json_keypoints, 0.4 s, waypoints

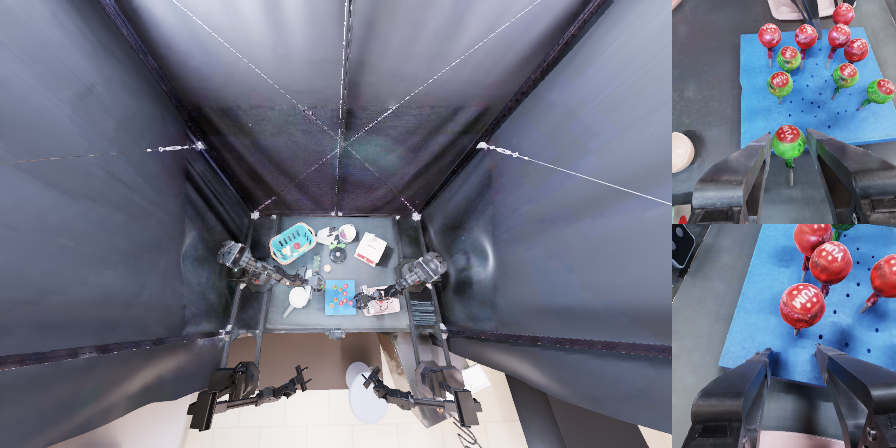R -169 -95 30, -17 78 -60, 98 22 1, 31. L -84 85 95, -6 -81 -59, -100 5 3, 26. Camera -252 44 1246, 44 -3 -90, 0 -100 3
{"right": {"points": [-149.3, -189.2, 102.2, -194.3, -101.0, 29.8, -144.4, -89.8, 30.4]}, "left": {"points": [-76.3, 181.9, 165.5, -107.0, 86.2, 95.9, -60.6, 83.8, 94.3]}}

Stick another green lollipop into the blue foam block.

{"right": {"points": [-149.3, -189.3, 102.3, -194.0, -101.0, 29.8, -144.5, -89.9, 30.5]}, "left": {"points": [-121.2, 162.3, 156.2, -112.4, 50.9, 110.3, -85.0, 56.3, 111.1]}}
